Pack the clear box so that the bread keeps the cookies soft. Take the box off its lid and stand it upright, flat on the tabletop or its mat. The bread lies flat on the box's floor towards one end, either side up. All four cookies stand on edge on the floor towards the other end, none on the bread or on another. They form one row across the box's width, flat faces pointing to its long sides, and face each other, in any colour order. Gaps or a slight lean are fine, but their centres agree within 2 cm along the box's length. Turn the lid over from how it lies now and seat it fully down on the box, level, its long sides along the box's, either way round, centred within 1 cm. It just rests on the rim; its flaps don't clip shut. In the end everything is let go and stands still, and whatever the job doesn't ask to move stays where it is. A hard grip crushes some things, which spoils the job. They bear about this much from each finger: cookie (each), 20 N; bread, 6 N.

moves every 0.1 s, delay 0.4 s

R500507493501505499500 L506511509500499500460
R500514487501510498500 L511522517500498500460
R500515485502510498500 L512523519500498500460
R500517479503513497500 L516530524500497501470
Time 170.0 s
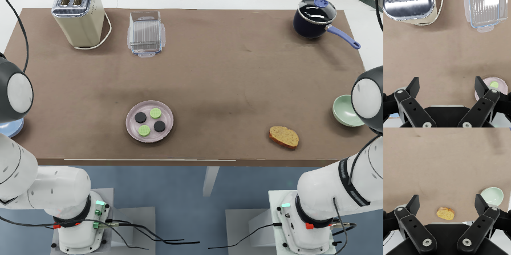C563 R590633431507600500599493493087e603596319 L404641436502600503600498493087e403597318

R501518474503514496500 L519532526500497501486
R501520470504517496500 L521535529500496501495
R502516474504513496500 L517527523500496501500
R503517473504513495500 L516528524500496502500
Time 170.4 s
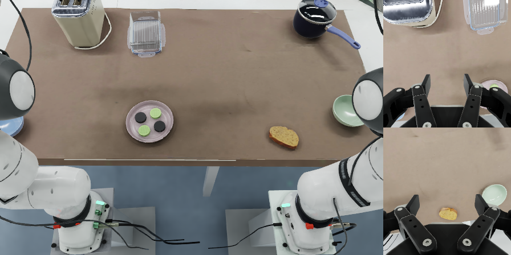C563 R590637430508600499598492485087e603595316 L406647440502600502600498493047e403598321

R503518472504514495500 L516527526500496502500
R503521471504517494500 L518529530500496502500
R503517476504513495500 L515523526501496503500
R503518475504513495500 L515524529501496503500
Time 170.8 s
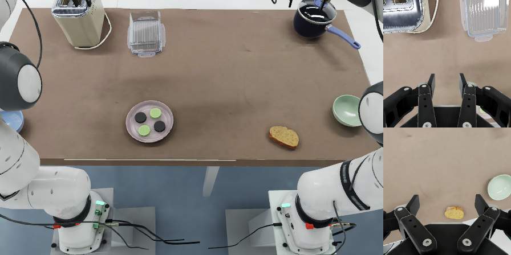C563 R590642425509600500596491472087e603594310 L411656446503600501600497495042e404600326

R504518475504514495500 L515526531501496503500
R504521473504517495500 L517528533501496503500
R504516477504513495500 L513523529501497503500
R504517476505513495500 L514525531500497503500
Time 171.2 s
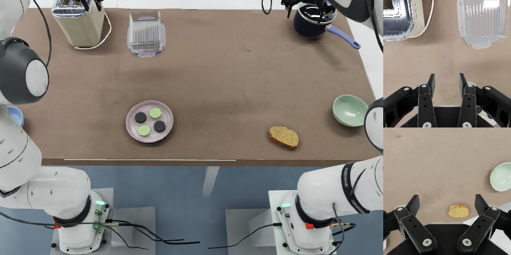C563 R590648419513599499591488459087e603593303 L416664451503600501600497498042e404602332

R504517475505514495500 L515526532500496503500
R504520473505517495500 L517529535501496503500
R505515477505513495500 L514523531501496503500
R505516477505513495500 L515525532501496503500
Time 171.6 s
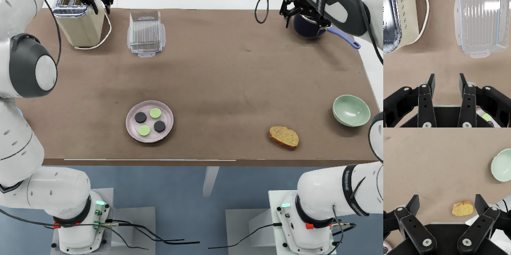C563 R590654413516599499583486446087e603592297 L420674458502600500600498500042e406607339

R506517476505514495500 L516526533501496503500
R506519474505517495500 L517528536501496503500
R507515479505513495500 L514523531502497503500
R507516478505514495500 L514526532502496503500
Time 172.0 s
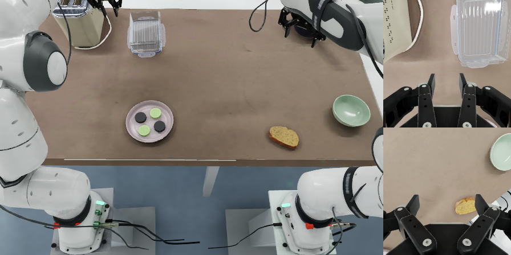C563 R589659408518598498575485436087e602592292 L424682464502600500600498502042e407611346

R507517477505515495500 L514529532502496503500
R506519475505516494500 L516532534501496503500
R506515479505513495500 L513525529501497503500
R506519475505516494500 L510531525501497503500
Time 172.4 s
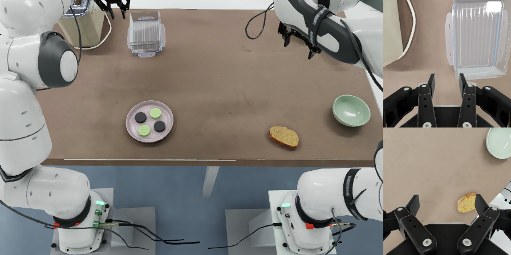C563 R589665403521598497565484426087e602592288 L429690471502600499600498504042e409618353

R507523470506520494500 L506535519501497503500
R507519475506516495500 L502527514502497503500
R506523472506518494500 L500516511502498503500
R506525468507520494500 L499504508502498503500
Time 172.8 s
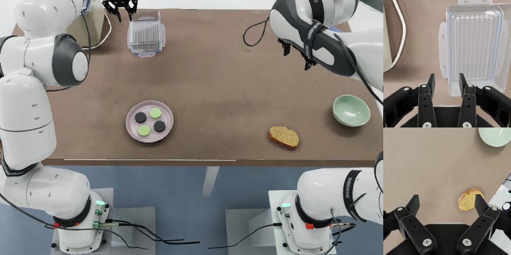C563 R589672396524597495552483416087e601593283 L434701478502600499600499506042e411627360

R505520474506517495500 L499497506502498503500
R505523471506518495500 L499495506502498503500
R504525469506521495500 L499496506502499503500
R503520474506518497500 L499497505502499503500
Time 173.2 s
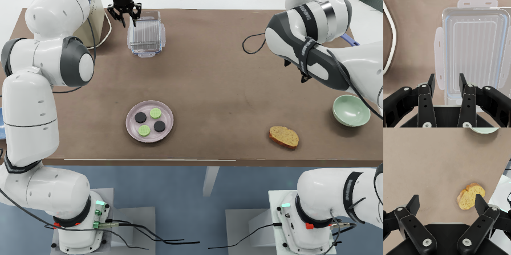C563 R590679389527596493535483408087e600594279 L434709480502600498600498507042e412631363

R502523471506519497500 L500499503
R502525469506521497500 L500501502
R502520474506518497500 L499502501
R502523472506519496500 L499502501
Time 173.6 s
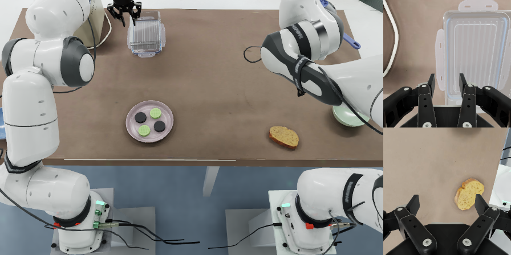C563 R591687382531594490517484403087e599595275 L434707481500600500600500508042e413632363

R502526469507521496500 L499502501
R502520475506518497500
R503523472506519497500
R503525470507521496500
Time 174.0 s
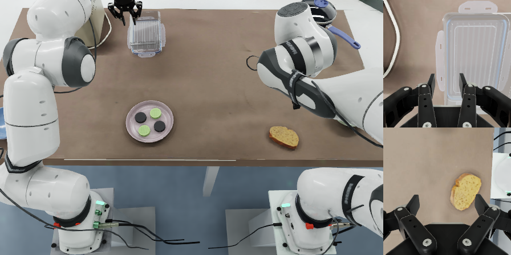C563 R591693375532594487501486401087e598596272 L434707481499600501600501509042e413632363

R503520476506518497500
R503524476506517496500
R503525478506516497500
R502526479506516497500
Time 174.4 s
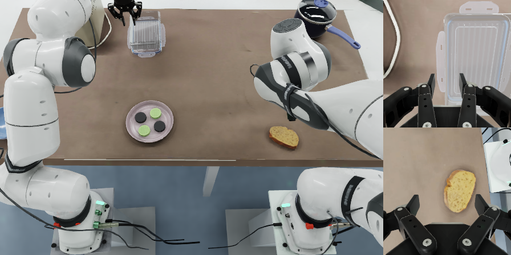C563 R591701367533593483480489403087e596597269 L434708482498600501600502509042e413632364

R503522482506513497500
R503519488505509498500
R503516493505506499500
R503514496504505499500
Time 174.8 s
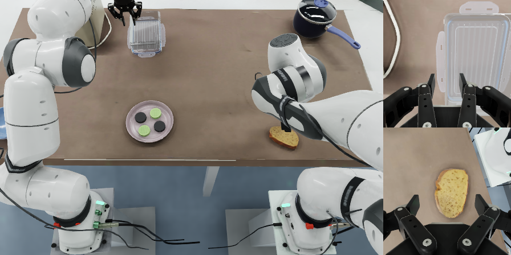C563 R591708361534592480466492406087e595598267 L434708482498600501600502509042e413632364

R502512497504504500500
R501511498503503500500
R500511498503503500500
R500511498502503500500
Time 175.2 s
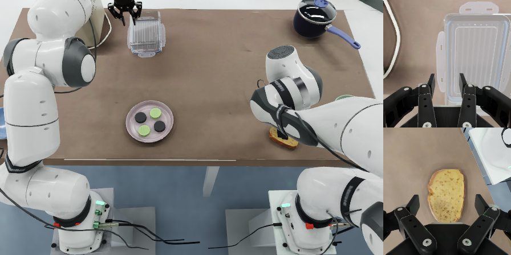C563 R591715357534592479459495409087e594598267 L434708482498600501600502509042e413632364

R499512498502503500500
R499510499501503500500
R498508499
R498506500
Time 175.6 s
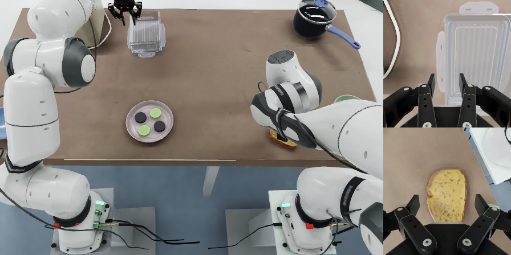C563 R592717357534592480458496409087e593598267 L434708482498600501600502509042e413632364

R497505500
R497504500
R497503500
R498503500
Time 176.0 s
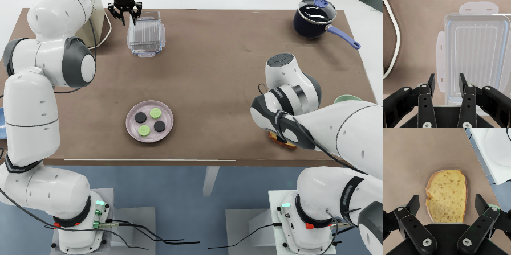C563 R592719357534592480457497410087e593598267 L434708482498600501600502509042e413632364

hold
hold
hold
hold
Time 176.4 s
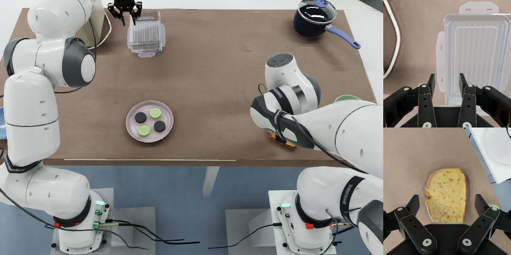C563 R592720357534592480456497410087e593598268 L434708482498600501600502509042e413632364

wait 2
R500507500 L499509500
R500515500 L499519500
R500520500 L499525500
R500522499 L498529500
R500515499 L498529499
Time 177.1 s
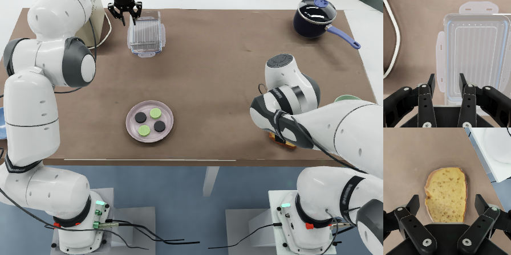C563 R592721357533592480455497411087e592598268 L434708482498600501600501509042e413632364

R500508500 L497526498
R501502501 L497517497
R501499502 L497510497
R501498502 L496504497500501500460
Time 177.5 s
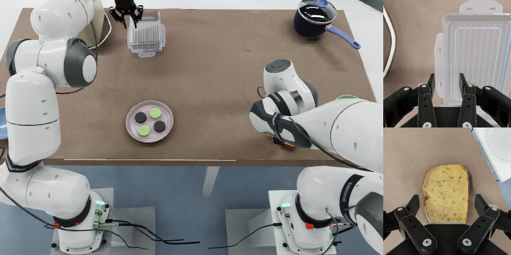C563 R591726356533592481455497411087e592597272 L435714483499600501600501509042e413634365

R501498502 L496502497500501500460
R501498502 L496502497500501500460
R501498502 L496502497500501500473
R501498502501499499484 L497502496500501500489
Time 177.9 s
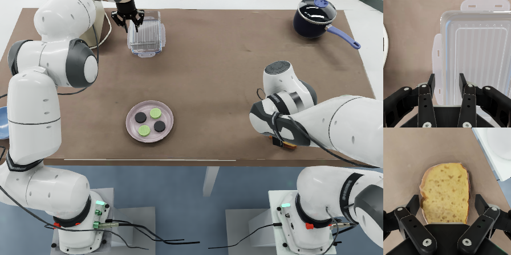C563 R591727356533592480455497411087e592596274 L435718483499600500600501509042e413635365

R501497502501499499484 L497502496500501500493
R501497502501499499485 L497488496500503500493
R502497501 L497474496499505500493
R502496500 L506463491499508499493
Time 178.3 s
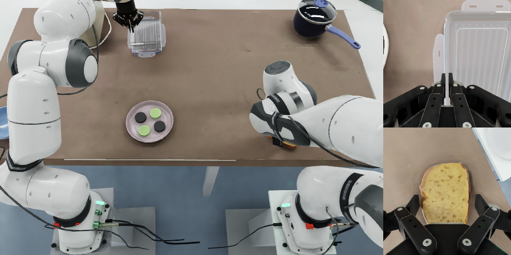C563 R591727356533592480455497411087e592596274 L435718483499600501600501508007e413635365

R501495500 L514455486498510499493
R501495500 L516462486498509499494
R501489499 L526472482498508499494
R501482499500499500500 L533483479499507499494
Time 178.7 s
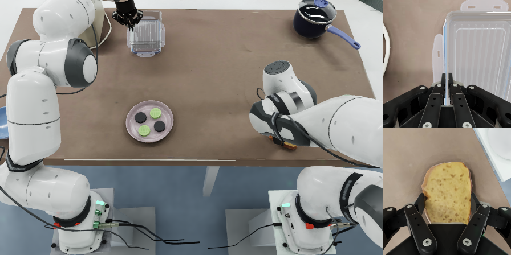C563 R591727357533592481456497410071e592596274 L434716483499600502600501505006e413634365

R502476498500498500500 L540491474498508500494
R502477498 L534494476499506500494
R502474497500496501500 L534494476499506501494
R502473496499495501500 L534493476500506500494
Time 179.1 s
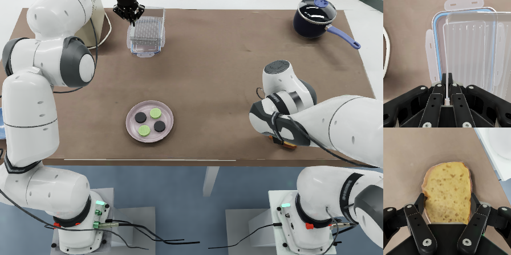C563 R591726357533592481456498410071e592596273 L441707480501600501600499496006e414630362

R501470496499494501500 L537493474500507500494
R501474496499494502500 L531493478501505500494
R498474498499493502500 L532493477501506501494
R497475499499491502500 L533493476501506501494
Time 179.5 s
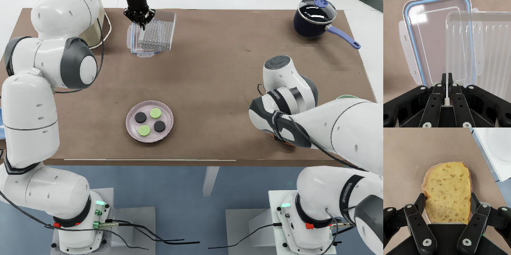C563 R591721358535592482456499410071e592598269 L452708474502600499599498489006e417627360

R495473501499489501500 L537493474500506500494
R496477500499491501500 L531493478500505500494
R492480503499488502500 L531493478500505500494
R489482506498486502500 L533493478501505500494
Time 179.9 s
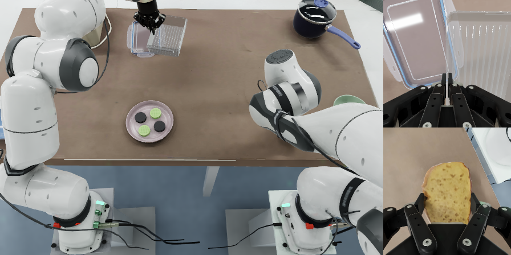C563 R591715358535592483459499409071e592599264 L462708469503600499599497483006e419625357

R486482509498483502500 L537493476501506500494
R488485506498486501500 L531493480501504501494
R486488508497485501500 L532493479501504501494
R484492509497483501500 L533493479501504501494
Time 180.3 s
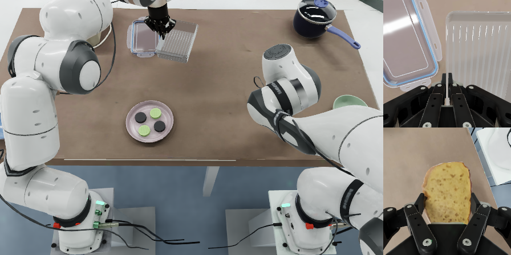C563 R588709361537592487468500405071e593600262 L474709462504600498597496476006e422623355

R481494512496481501500 L537493477501505500494
R482497511496484501500 L530493481501503500494
R480500513497483501500 L532493480501503500494
R479501515497482501500 L533493479501503500494
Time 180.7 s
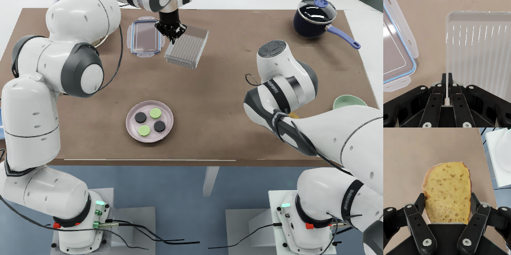C563 R585705364538592493481501402071e594600262 L485709456504600498595495469006e425622353

R477501517496481501500 L537494477501504500494
R480501514496484501500 L531494481501503501494
R477501517496482502500 L532498482501503501494
R474500520496478502500 L533503482501502501494
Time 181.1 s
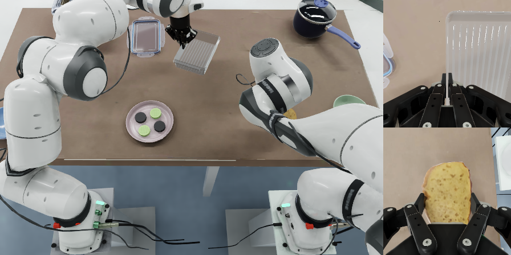C563 R581703367539592498494501400071e595600263 L494710451505600498593494463006e428622352

R475501518496480501500 L529505485501501500494
R471500521496477501500 L523517491
R468500524497474501500 L516528496
R464499528497471501500 L509530501
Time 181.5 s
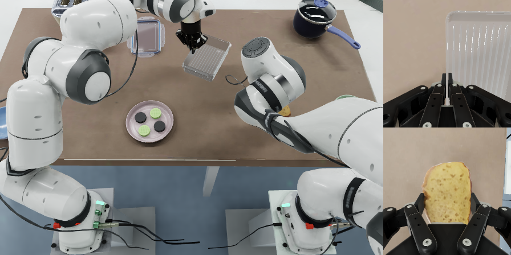C563 R575702373539592505512500401071e595598267 L505710444505600497590494456006e431622350

R463499529496470501500 L505528503
R462499529496470500500 L504520504
R462500530496469500500 L503514504500497501494
R461500530496469500500 L503506504501497501494
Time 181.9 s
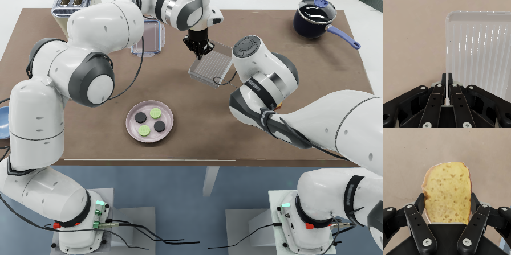C563 R567701380537592514535501406071e595596272 L510716440506600498589494454006e433623350

R461500530496469500500 L502504504501497501494
R462500530496470500500 L502504504501497501494
R462500530496470500500 L502504504501497501494
R468501526496474500500 L503505504501497501522
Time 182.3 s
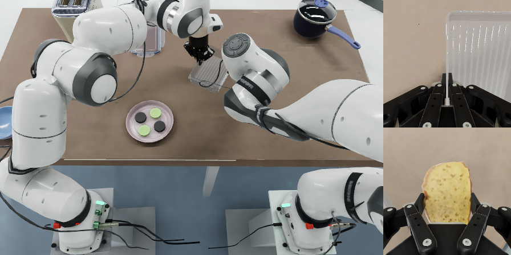C563 R556699389532591524560500420071e595595278 L511721440506600497588493454005e434625351

R473502521496478500500 L503505504500497501522
R483503514496485500500 L503505503500497501522
R490503508497491500500 L503503503500498500512
R495503504497495500500 L503484503
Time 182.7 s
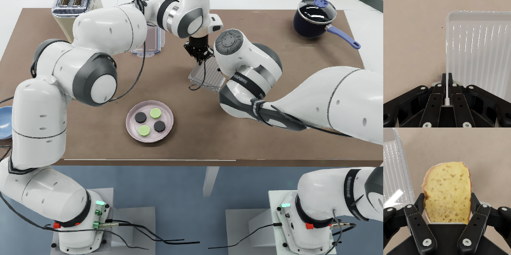C563 R547698396526591531578499438071e595594285 L511721440506600497588494454005e434625352

R498503503498496500500 L503466503
R498503502498497500500 L502463502
R499503502498497500500 L496455494500503500528
R499503502498498500500 L492451486500505500528
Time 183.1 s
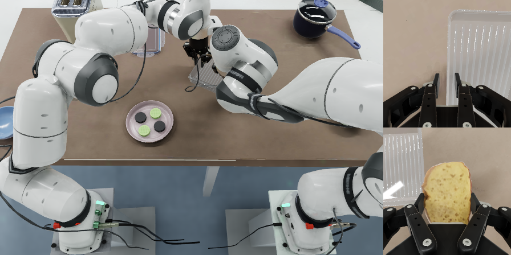C563 R542698400522592533586498448071e594593290 L511724440505600498590494456027e434626352

R499502502 L489448480500508500528
R499501502 L481457467501515500516
L474470456501522499500
L473483457500519499500
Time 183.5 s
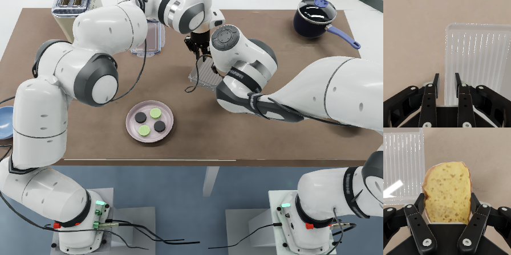C563 R542698400522592533587497450071e595593290 L512715443506600500590494456040e434624350

L469493453501521498500
L468498450502523497500
R501499499 L473499455501519497500
R501499499 L471499451501520497500
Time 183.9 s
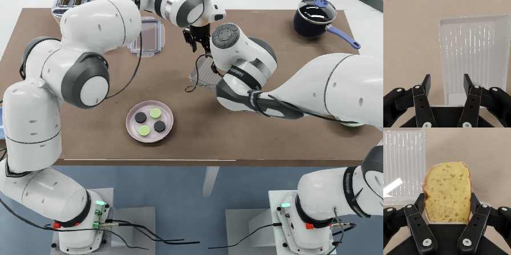C563 R541699401521592532587497451071e595593292 L510705437506600502582496444056e430617345

R501499499 L470498448502522496500
R501499499 L475497456502519496500
R501499499 L471497453502520497500
R501499499 L469497450503522497500
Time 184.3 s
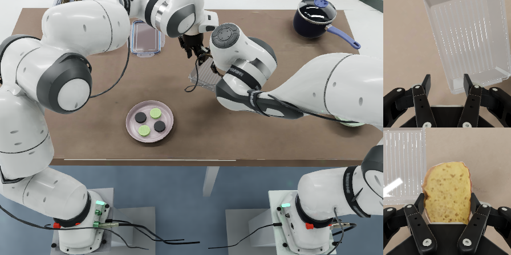C563 R541699401521592532587497451071e595593292 L505706429508600503572497431056e425610338

R501499499 L474497457502518497500
R501499499 L472498454503519497500
R501499499 L470498452504521496500
R502499499 L474498458503518496500
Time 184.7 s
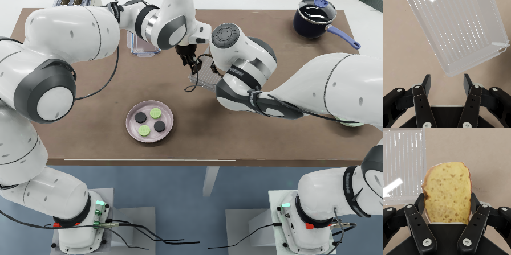C563 R541699401521592532587497451071e595593292 L500707418511599504555497417056e421603328

R501499499 L471498455504520497500
L469498453504521497500
L474498460504518497500
L472498457504519497500
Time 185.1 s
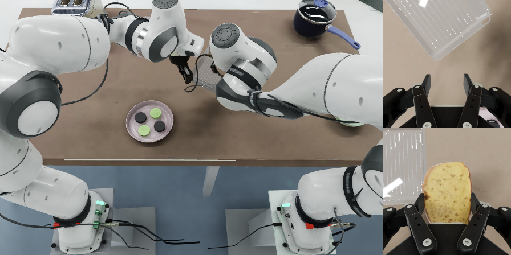C563 R541699401521592532587497451071e595593292 L495708408515599505538499408056e417598319

L471499454505521496500
L475498461504518497500
L473499457505519497500
L472498454506521496500
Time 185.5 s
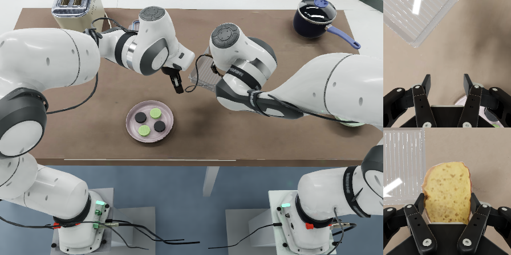C563 R541699401521592532587497451071e595593292 L489709399517598505521501402056e415596309

L477498461505517496500
L474498458505519496500
L473498455505521495500
L477498461504517495500
